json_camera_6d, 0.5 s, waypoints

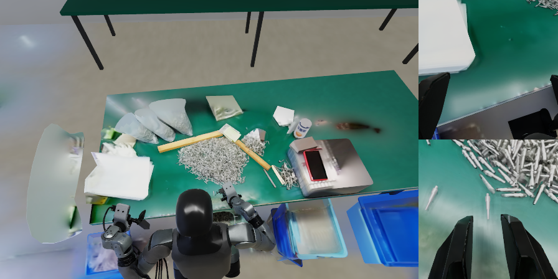R 87 276 1169, -29 -15 95, 90 -37 22, 21. L -321 304 978, 25 -35 90, 96 18 -19, 82. Camera 1167, -2 -53 -85
{"right": {"position": [0.087, 0.276, 1.169], "rotation": [-0.317, -0.917, -0.240, 0.902, -0.370, 0.221], "gripper": 0.021}, "left": {"position": [-0.321, 0.304, 0.978], "rotation": [0.097, -0.917, -0.387, 0.964, 0.183, -0.192], "gripper": 0.082}}

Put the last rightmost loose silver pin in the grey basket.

{"right": {"position": [0.081, 0.270, 1.194], "rotation": [-0.317, -0.914, -0.251, 0.903, -0.372, 0.213], "gripper": 0.021}, "left": {"position": [-0.321, 0.304, 0.978], "rotation": [0.098, -0.917, -0.387, 0.964, 0.183, -0.191], "gripper": 0.082}}
